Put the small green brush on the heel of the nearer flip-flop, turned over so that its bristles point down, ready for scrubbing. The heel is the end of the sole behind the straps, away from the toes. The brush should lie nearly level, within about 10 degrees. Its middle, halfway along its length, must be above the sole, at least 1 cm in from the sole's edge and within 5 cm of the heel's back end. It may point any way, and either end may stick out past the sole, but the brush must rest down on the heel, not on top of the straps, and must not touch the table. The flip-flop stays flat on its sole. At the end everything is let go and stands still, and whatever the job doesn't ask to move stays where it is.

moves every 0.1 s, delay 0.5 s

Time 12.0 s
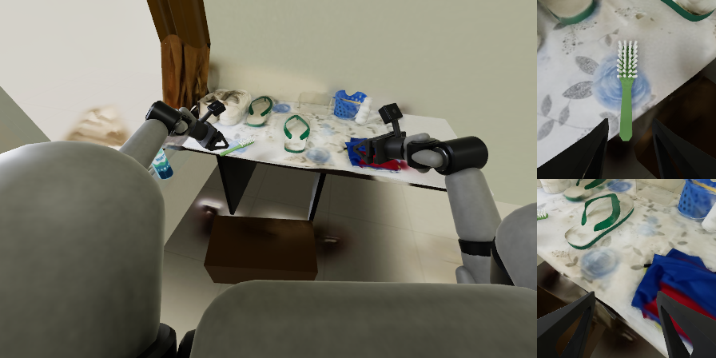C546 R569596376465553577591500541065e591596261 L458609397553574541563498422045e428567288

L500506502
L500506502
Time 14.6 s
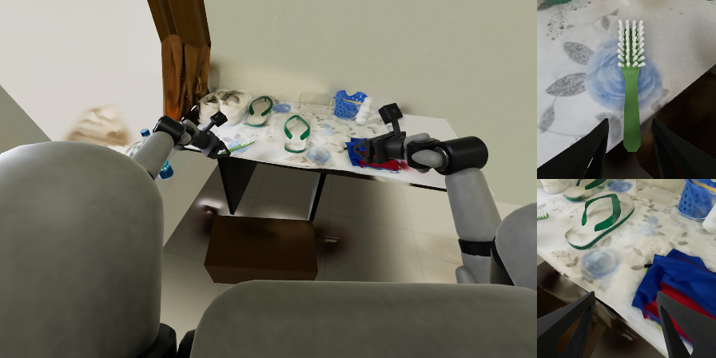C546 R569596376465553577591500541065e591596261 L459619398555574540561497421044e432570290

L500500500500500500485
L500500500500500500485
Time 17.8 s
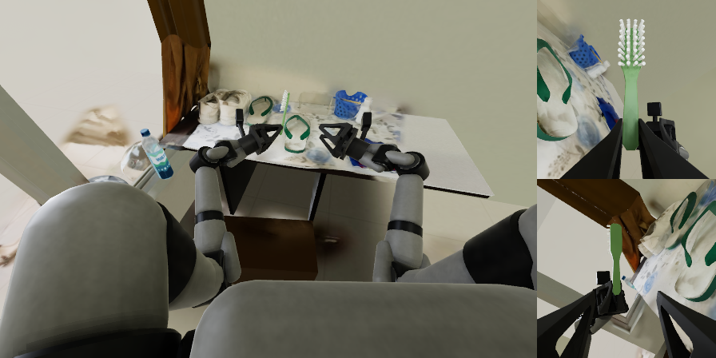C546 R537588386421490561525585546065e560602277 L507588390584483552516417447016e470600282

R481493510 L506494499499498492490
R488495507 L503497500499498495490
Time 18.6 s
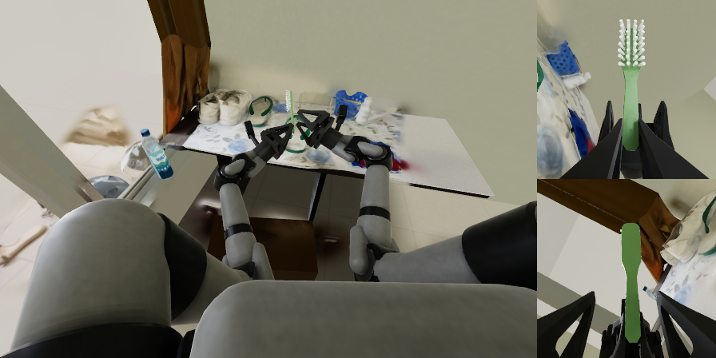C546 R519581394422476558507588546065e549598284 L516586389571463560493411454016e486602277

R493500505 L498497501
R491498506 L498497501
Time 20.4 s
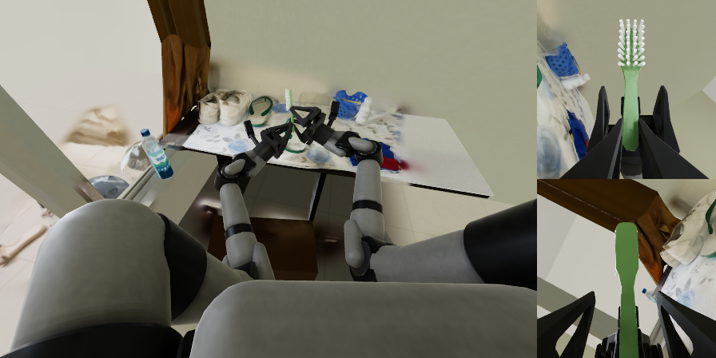C546 R514580397422477559508589546065e547595286 L515585389571462560492412454016e486602277

R500499504501500500460
R501499501501500501460
R501501500500499501460
R501501499500499501469
R501500499500500501485
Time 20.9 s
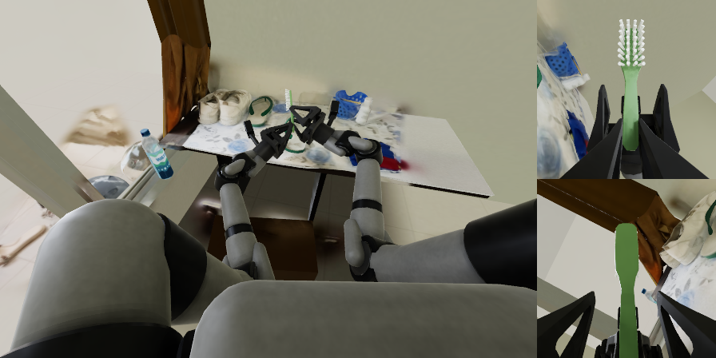C546 R514580398422477559509589546065e547595287 L515585389571462560492412454016e486602277

R501499499501500501487
R501501499500500501487
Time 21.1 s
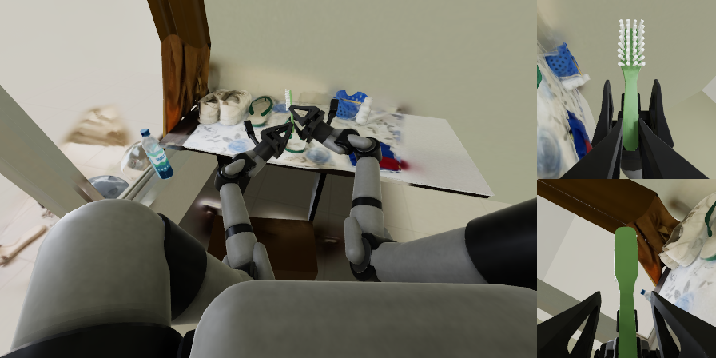C546 R514580399422477559509588546052e547594288 L515585389571462560492412454016e486602277

R501500499500499501487
R501501499 L500501500500500500528
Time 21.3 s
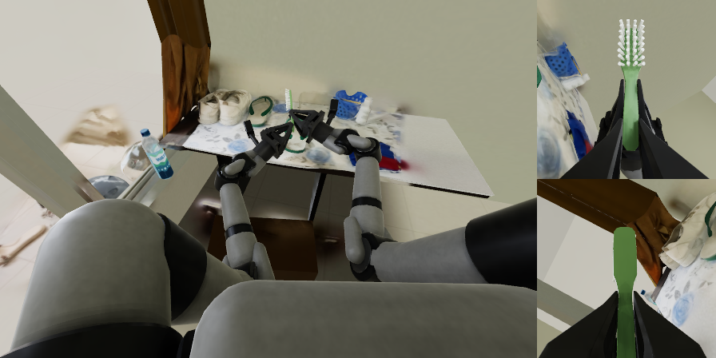C546 R514580399423477559509588546015e547594288 L515585389570462560492412454016e486602277

R502500499 L500500500500500500528
R501499499 L500501500500500500524
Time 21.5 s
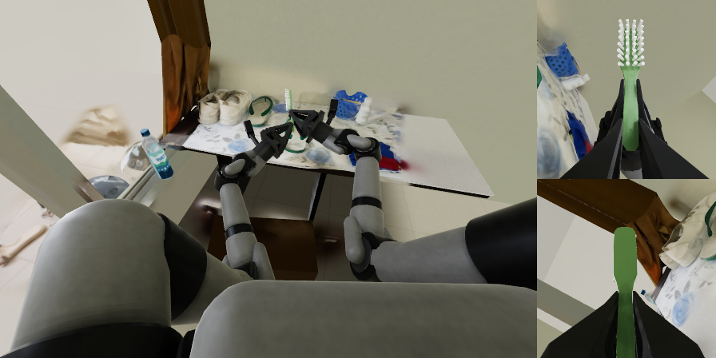C546 R514580399422477559509588546014e547594288 L515585389570462560492412454016e486602277

R501499498 L500501500500500500506
R506500499501499499490 L489501499
R512500499502499498490 L478502498
R512501499503497495490 L467501496
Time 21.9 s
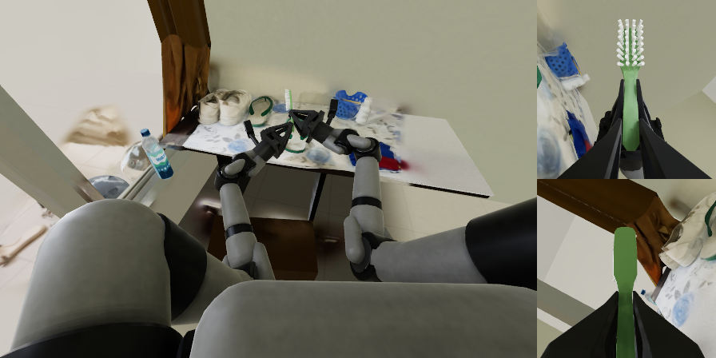C546 R514580399422477559509588546014e547594288 L515585389570462560492412454027e486602277

R509503499503496493490 L464500494
R508504500503496492490 L463499494
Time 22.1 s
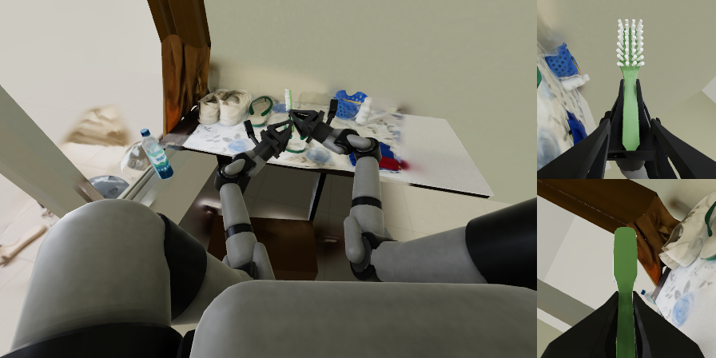C546 R514580399422477559509588546014e547594288 L515585389570462560492412454041e486602277

R507503500504496491490 L463499494
R505503499504495490490 L463498493
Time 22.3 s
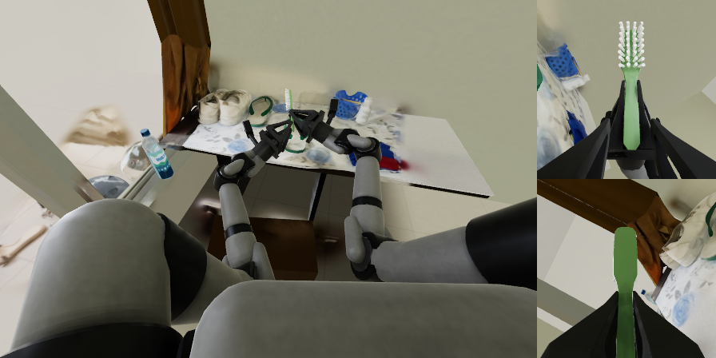C546 R514580399422477559509588546014e548594288 L515585389570462560492412454041e486602277

R507503500505495489490 L463498492
R508504501506494486490 L466500492
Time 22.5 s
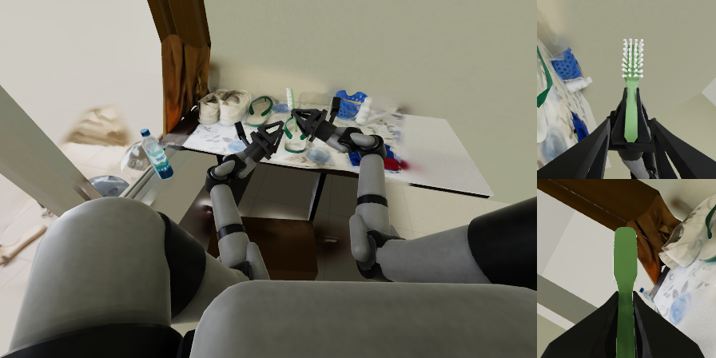C546 R516580399420479557512587548014e551593289 L506586389570463561492411455042e483603277

R508505501507493484490 L467500493
R509505501508492483490 L474499494
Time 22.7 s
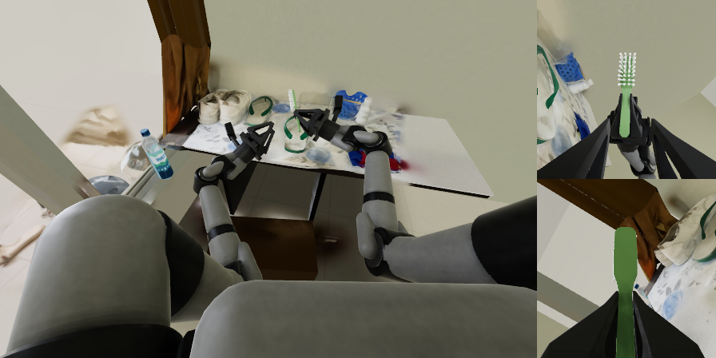C546 R518580399419482555515585550014e554592290 L501586388570462561492411454042e480603278

R509505501508492483490 L480498495
R509505500507493483490 L491499497e486500498
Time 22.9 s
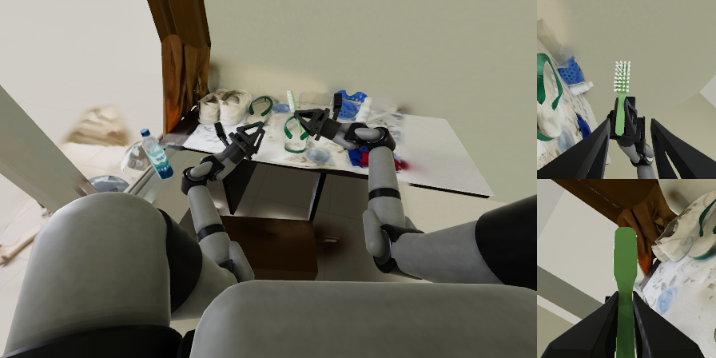C546 R518581399415488551520582553014e559590291 L491585386570462561493412454042e476603278

R508504500507493484490 L496500499e489500497
R507505501507492484490 L499503500
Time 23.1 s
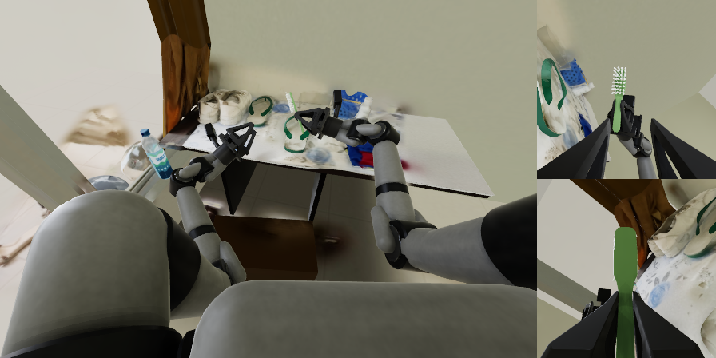C546 R518582399413493548524579556014e562588292 L486585385570462561493412454042e473603278

R507507501507492483490 L500503500
R508506501507493483490
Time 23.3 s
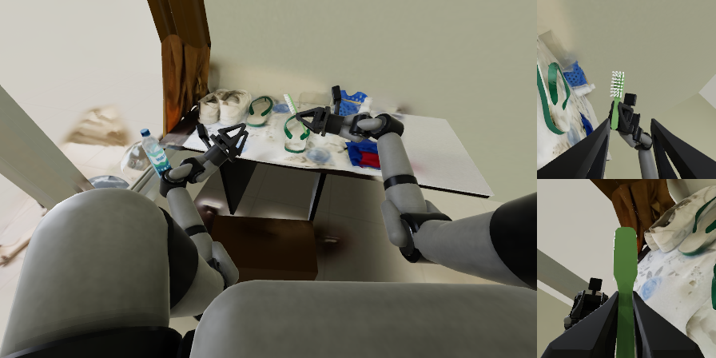C546 R519584399409503542531571563014e568584294 L480585384570462561493412454042e469602278

R508505501507493484490
R507507501507493484490
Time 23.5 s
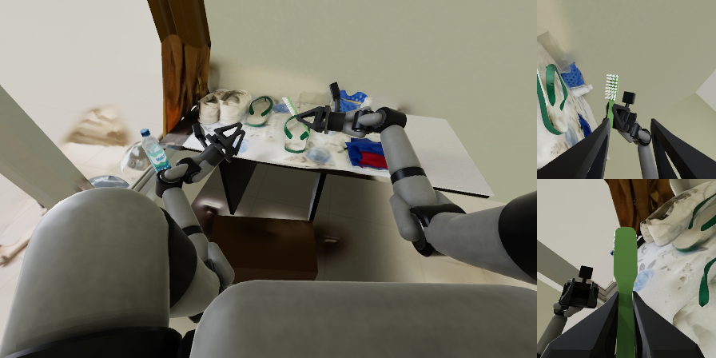C546 R520585400408512538536564568014e572579296 L478584384570461560492412453042e467602278

R507508501507492484490
R506508500507492484490
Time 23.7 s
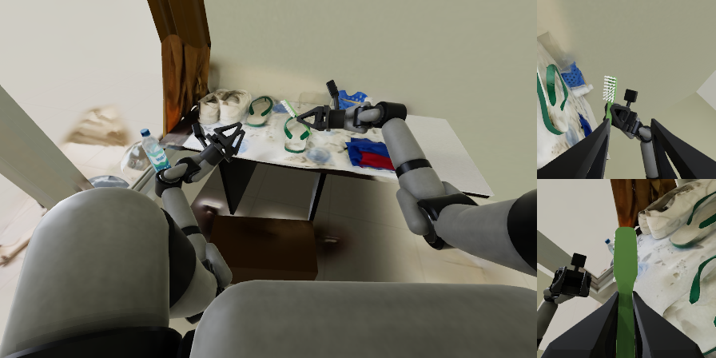C546 R521587400408522533540556573014e574575297 L478584384570461560492412453042e466602278

R507508501507493483490 Le493501497
R506509501507493483490 Le493501497
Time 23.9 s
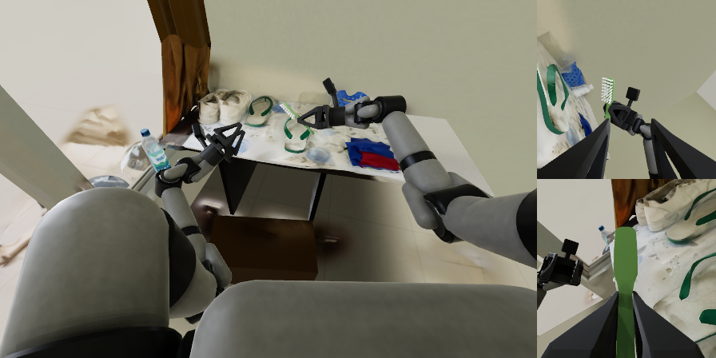C546 R521588400410531530542547577014e576571299 L478584384570462560492412453042e466602278

R506510501506492484490
R507513500506492484490 L499503500
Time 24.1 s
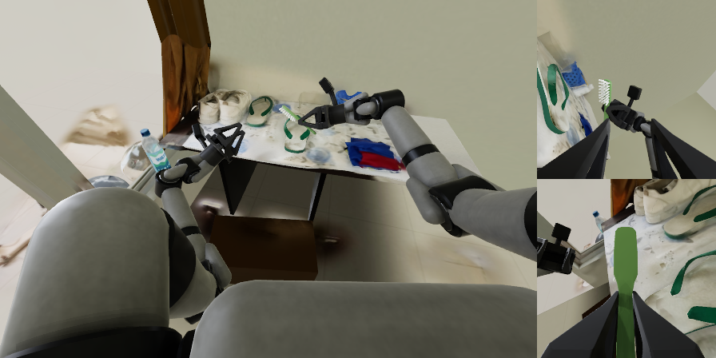C546 R522590400413540528543538582014e577568300 L478584384570462560492412453042e466602277

R507514500506493484490 L499502500
R505517500505494487490
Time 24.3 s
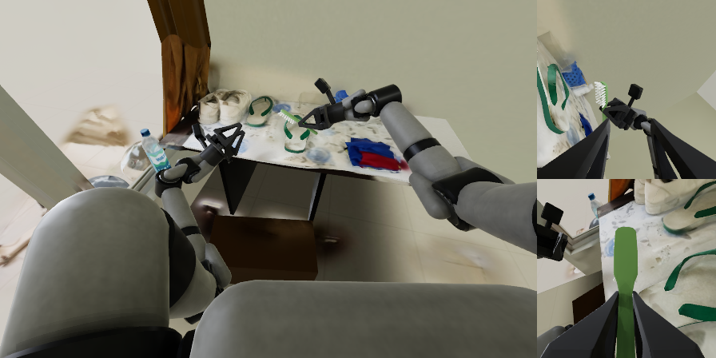C546 R523592400417549525543529586014e578565301 L478584384570461560492412453042e466602277

R505518501503496491490
R505517500501498494490
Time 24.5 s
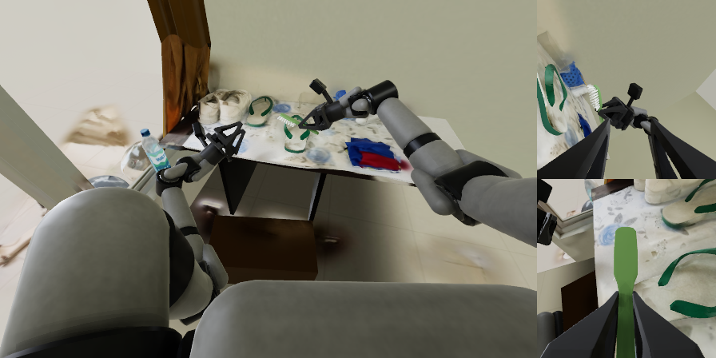C546 R523594401422558524541519589014e578562302 L478584384570461560492412453042e464602277

R502514499501498496490
R499509499501498498490
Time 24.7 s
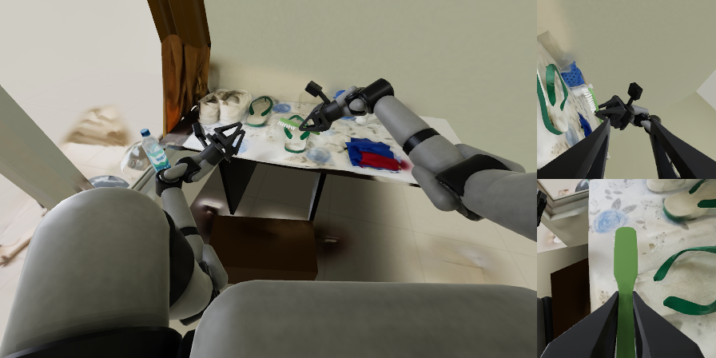C546 R524597401428565523538510592014e578560302 L478584384570461560492412453042e464602277

R500510499
R501511499
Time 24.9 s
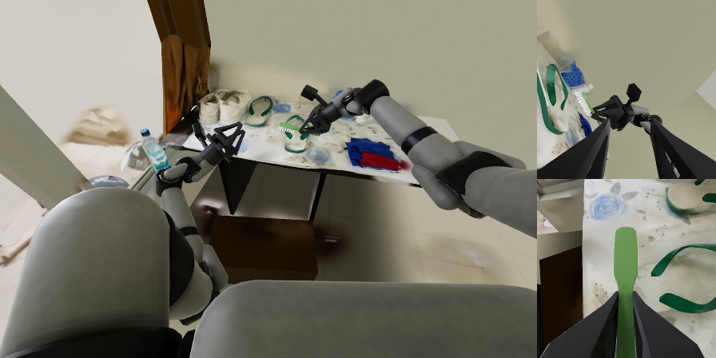C546 R524599401432570523536504593014e578559303 L478584384570462560492412453042e464602277

R501510500 Le494501498
R500510500 Le494501498
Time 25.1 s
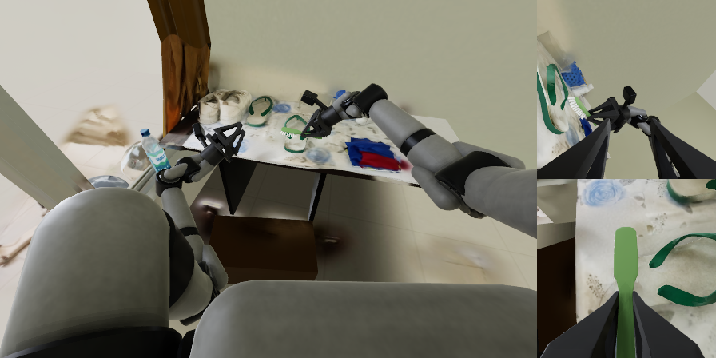C546 R526603401436573523535501594014e577559303 L478584384570462560492412453042e464602277

R501510499
R501508499
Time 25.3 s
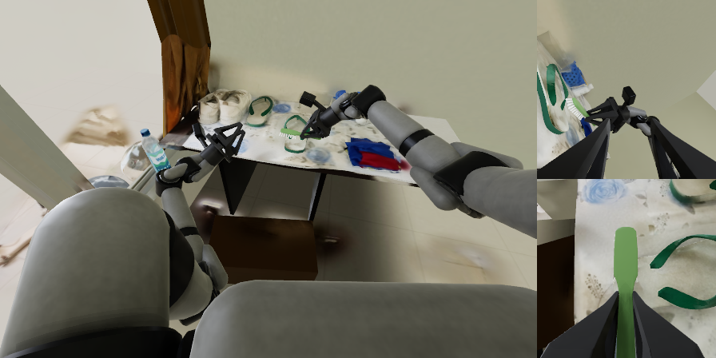C546 R526604401437574523533500594014e577559303 L478584384570462560492412453042e464602277

R501506499
R501504499
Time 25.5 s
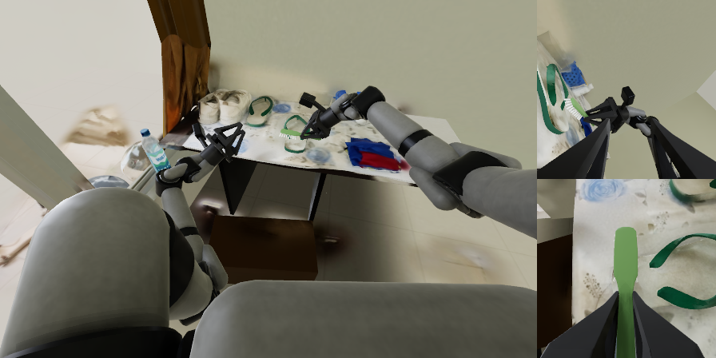C546 R526605402437574523533499594014e576559303 L478584384570461560492412453042e464602277

R501503499
R501503499
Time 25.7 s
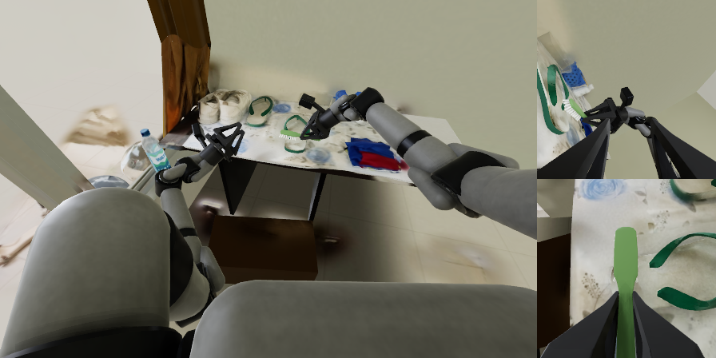C546 R526606402437574523533499594014e576559303 L477584384570462560492412453042e463602276

R501503499
R501503499
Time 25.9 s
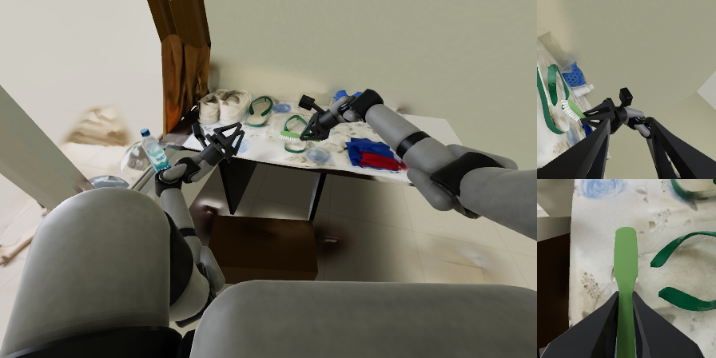C546 R526607402437574523533499594014e576560303 L477584384570462560492412453042e463602276

R501503499
R500502499
